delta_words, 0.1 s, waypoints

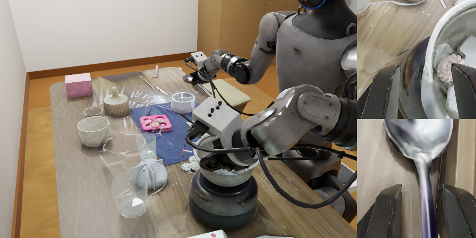R 68 495 1158, -33 68 65, 88 -3 48, 23. L 55 336 449, -43 69 58, 65 -22 73, 31. Camera 505, 0 50 87, 100 0 0

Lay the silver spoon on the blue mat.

R down 2 tipaway 0 close 23 L right 30 up 20 near 30 ccw 10 tipleft 7 open 1
